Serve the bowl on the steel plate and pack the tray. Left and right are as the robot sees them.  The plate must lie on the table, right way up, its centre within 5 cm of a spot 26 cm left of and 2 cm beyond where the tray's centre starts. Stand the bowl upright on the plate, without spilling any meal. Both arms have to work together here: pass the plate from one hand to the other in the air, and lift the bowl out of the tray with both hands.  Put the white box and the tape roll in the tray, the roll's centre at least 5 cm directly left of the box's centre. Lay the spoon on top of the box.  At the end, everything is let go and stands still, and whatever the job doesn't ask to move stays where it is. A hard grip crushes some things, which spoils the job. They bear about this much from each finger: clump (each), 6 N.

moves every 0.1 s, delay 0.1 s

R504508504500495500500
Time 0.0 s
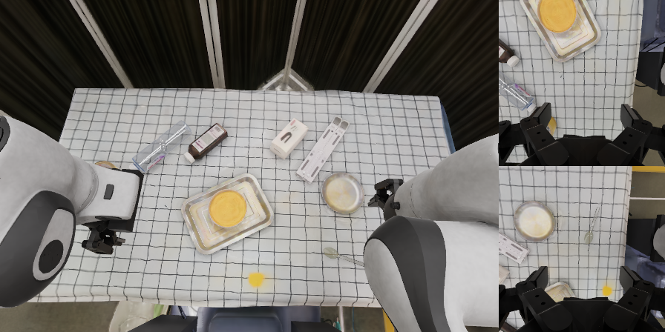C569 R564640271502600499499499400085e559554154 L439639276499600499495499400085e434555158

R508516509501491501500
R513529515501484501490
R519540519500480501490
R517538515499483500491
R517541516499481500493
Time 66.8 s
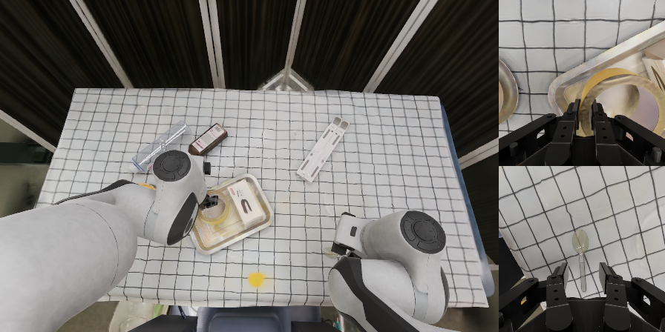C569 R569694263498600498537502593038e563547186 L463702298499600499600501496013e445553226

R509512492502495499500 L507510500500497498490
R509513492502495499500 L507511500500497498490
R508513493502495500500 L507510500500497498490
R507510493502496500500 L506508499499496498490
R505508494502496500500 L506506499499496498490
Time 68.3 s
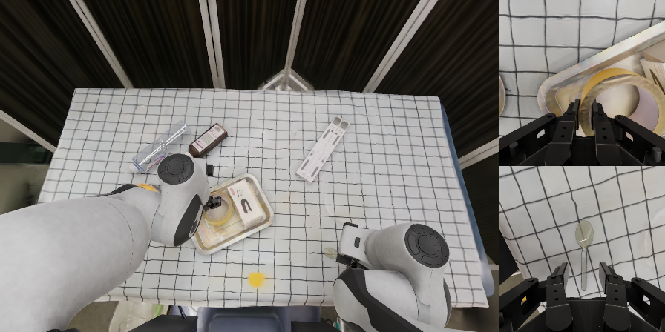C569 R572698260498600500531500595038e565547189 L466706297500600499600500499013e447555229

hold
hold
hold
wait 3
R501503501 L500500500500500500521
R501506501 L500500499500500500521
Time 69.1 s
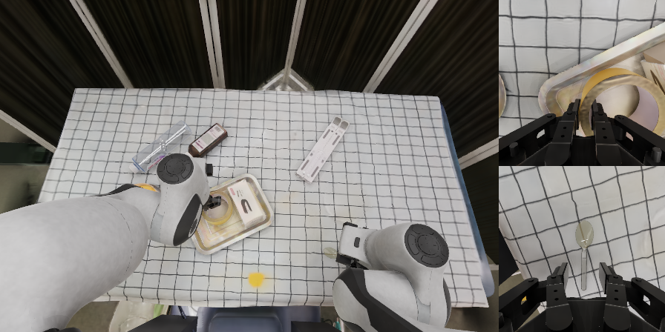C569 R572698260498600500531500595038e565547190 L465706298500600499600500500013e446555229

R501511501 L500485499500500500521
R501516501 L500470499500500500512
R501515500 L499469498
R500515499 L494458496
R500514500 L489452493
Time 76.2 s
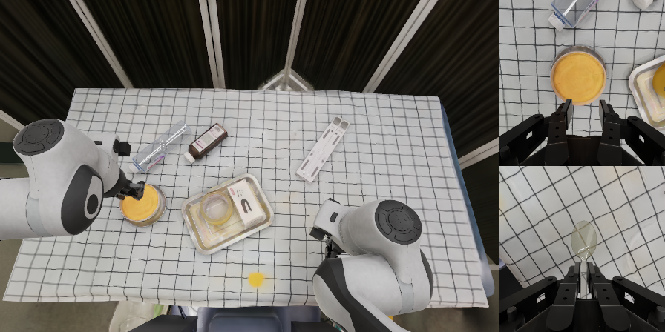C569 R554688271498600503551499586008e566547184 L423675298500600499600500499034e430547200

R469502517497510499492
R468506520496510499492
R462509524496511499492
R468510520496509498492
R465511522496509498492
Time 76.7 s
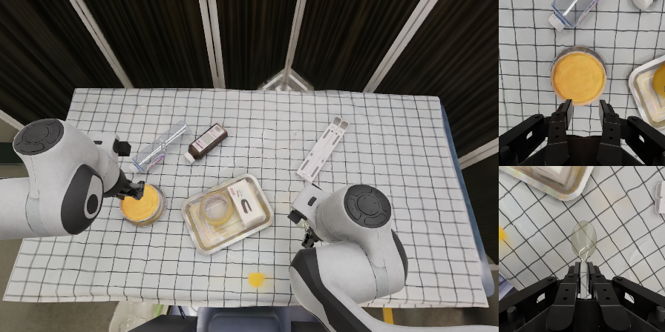C569 R542685277497600504562498578008e563547189 L423674298500600499600500499034e430547200

R463512522496510499492
R459511525496511499492
R466510520496509499492
R464510521496509499492
R462511522497510500492
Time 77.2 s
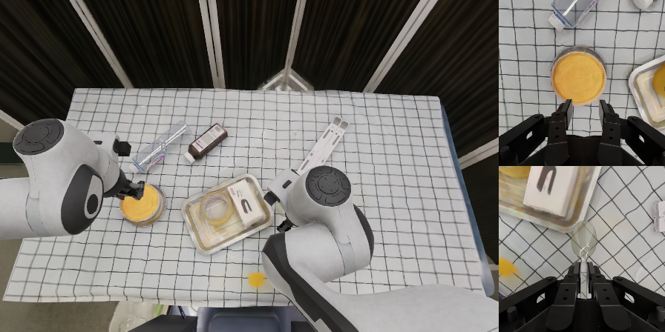C569 R529685284499600504571498570008e558547198 L423675298500600499600500499034e430547200

R458510524497511500492
R465511519497509500492
R463511520496509500492
R461512521496510500492
R456511524496511500492
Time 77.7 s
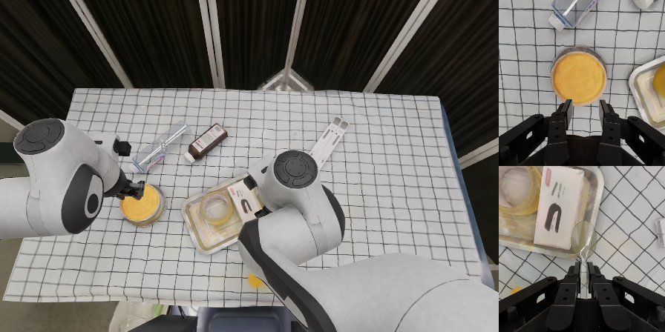C569 R517685291499600504579499561008e553549206 L423675298500600498600500499034e430547200

R463511520496509500492
R463517519496509500492
R466522518496509500492
R467524517497509500492
R469524516497508500492
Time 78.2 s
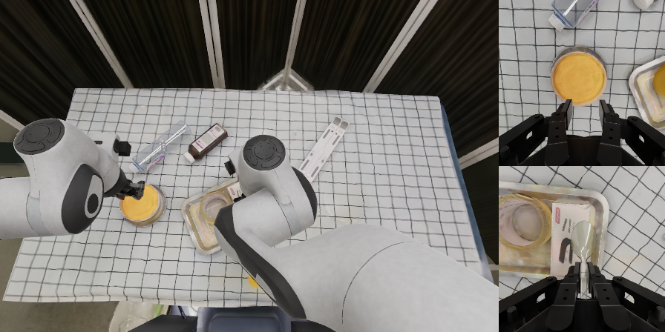C569 R505686298499600504586499551008e547552214 L423675298500600498600500499034e430547200

R475521513497506500492
R482522509497504500492
R488522506497502500492
R492522504
R493522503
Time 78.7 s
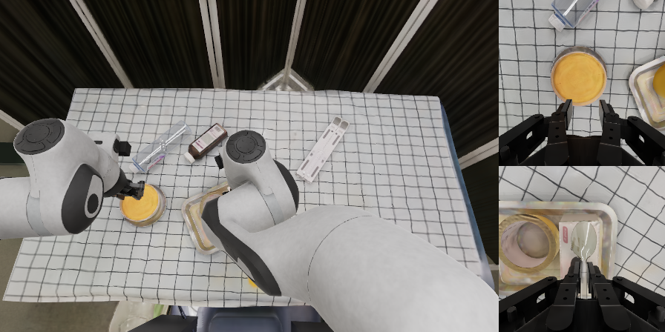C569 R499691302500600503589499546008e543555220 L423675298500600498600500499034e430547200

R492521503
R492521504
R491521504
R491519504
R492517503
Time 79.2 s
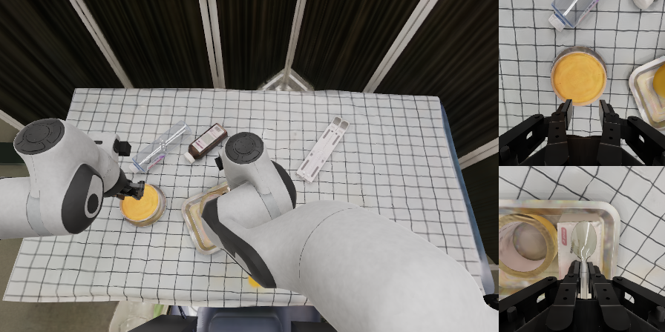C569 R499694302500600502589499546008e541556223 L423675298500600498600500499034e430547200

R492514503
R493512503
R493511503
R493511503
R494510502
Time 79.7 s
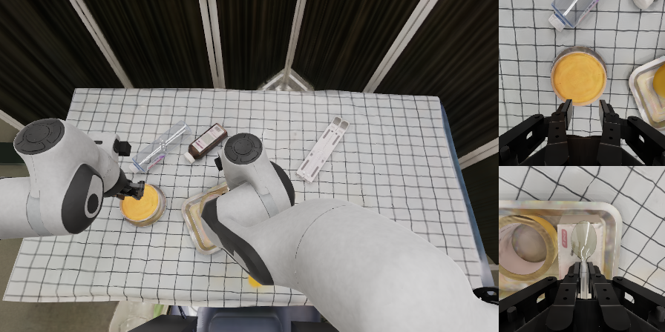C569 R498696302500600502589499546008e540557224 L423675298500600498600500499034e430547200

R496508502
R498505502
R501501502
R502498501
R502497500
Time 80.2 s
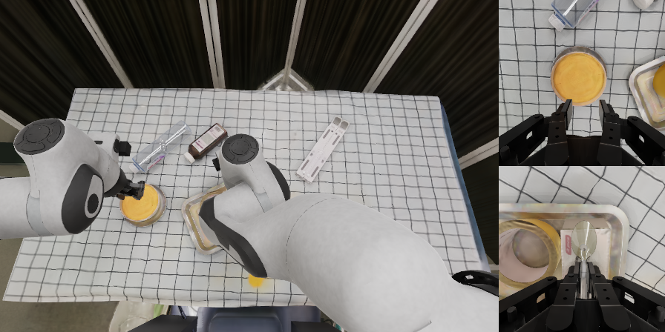C569 R497699303499600501589500545008e539559227 L423675298500600498600500499034e430547200

R501497499
R500497498
R500497498
R501497498
R501497498
R501497498
R501497498
R501498498
R502499497
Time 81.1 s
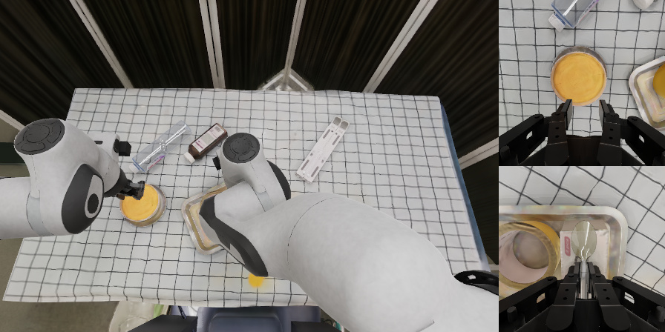C569 R497698303499600501589500545008e539559227 L423675298500600498600500499034e430547200

R502500497
R502500497
R502500497
R502500497
R501500498
hold
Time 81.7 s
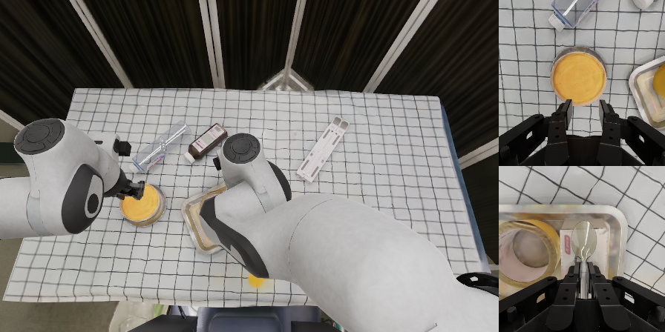C569 R497698303499600501589500545008e540559226 L423675298500600498600500499034e430547200

hold
hold
hold
R500500500500500500522
R500500500500500500522
R500500500500500500522
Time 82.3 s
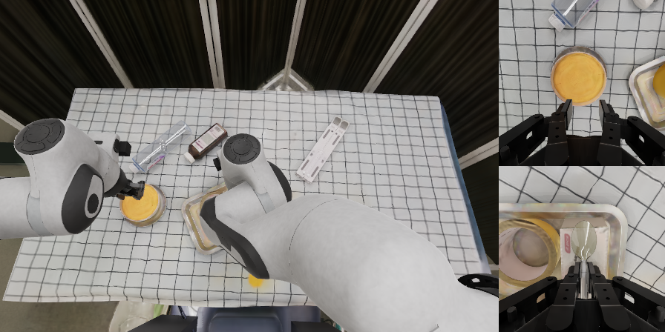C569 R497698302499600501589500545013e540558226 L423675298500600498600500499034e430547200

R500500500500500500512
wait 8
R500487501
R500473501
R501456500500500500517
R500442501500500500517
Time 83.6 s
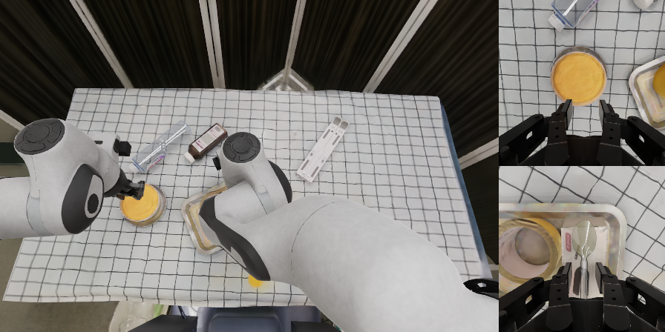C569 R497695302499600501589501545030e541557224 L423675298500600498600500499034e430547200

R500440501501500500530
R500443502501500500518
R500463502500500500513
R500482503
R499497504
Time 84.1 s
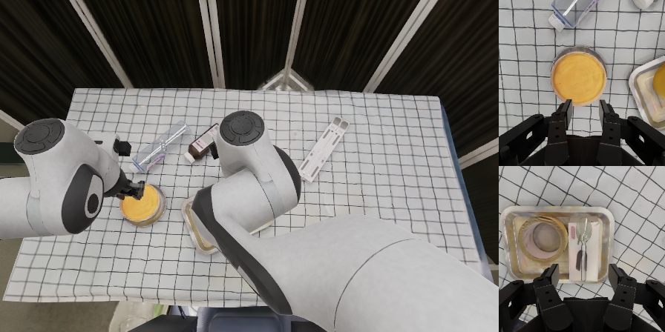C569 R497675301499600502589501545059e546551213 L423675298500600498600500499034e430547200

R499505505
R499506506
R499506506
R498504506
R497502506
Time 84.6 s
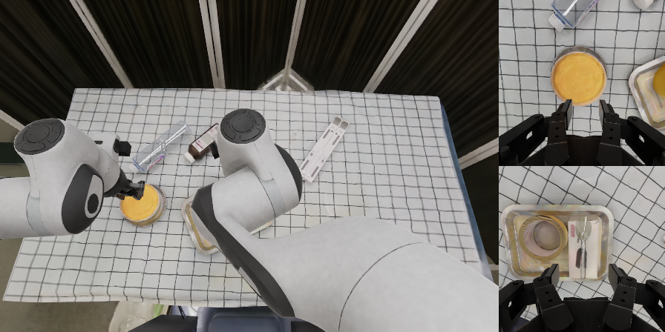C569 R498675301499600501589501545059e547551213 L423675298500600498600500499034e430547200

R497500505
R498499503
hold
R501499499
R502499498
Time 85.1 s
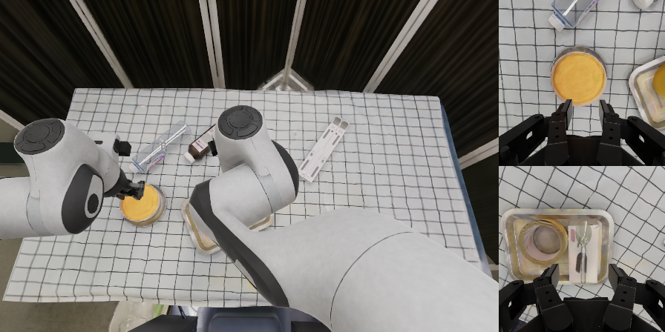C569 R497676303499600501589501545059e546552214 L423675298500600498600500499034e430547200

R502499498
R502499498
R501499498
R501499498
R501499498
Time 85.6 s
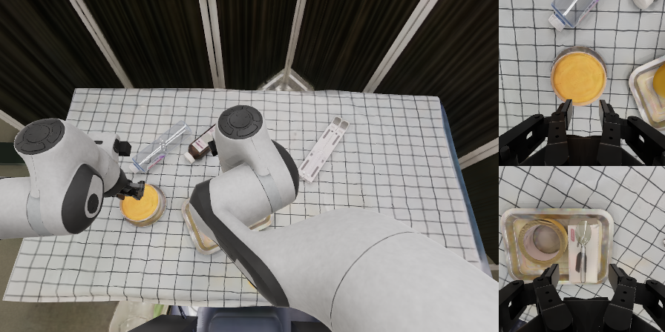C569 R497676303499600500589501545059e546552214 L423675298500600498600500499034e430547200

R501499499
R501499499
R501499499
R501499499
R501499499
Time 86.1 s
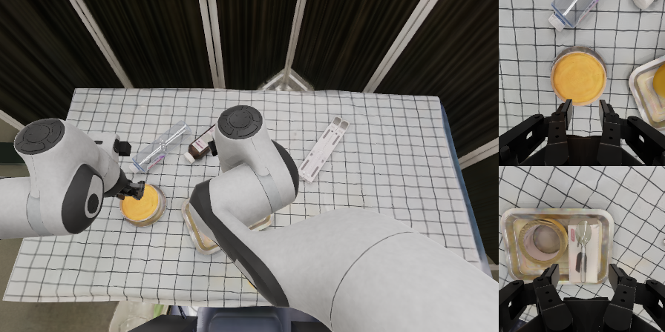C569 R497676303499600500589501545059e546552214 L423675298500600498600500499034e430547200

R501499499
R501499499
R501499499
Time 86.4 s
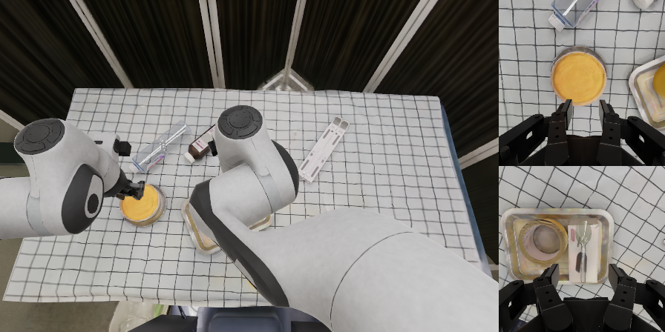C569 R497676303499600500589501545059e546552214 L423675298500600498600500499034e430547200

R501499499
R501499498
R502500498
done
